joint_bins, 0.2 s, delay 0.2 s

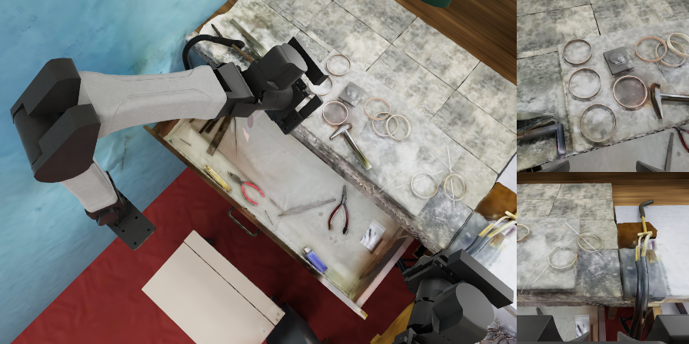R joints 8 79 35 9 6 5, 360 -266 70, 82 1 -57, 1 -100 -1, 31. L joints -20 103 70 -15 -3 -4, 423 164 71, 64 -16 -75, -24 -97 1, 74. Camera 149 -7 755, 18 17 -97, 68 -74 -1

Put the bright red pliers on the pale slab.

128 128 128 128 128 128 106 136 129 111 136 149 152 254
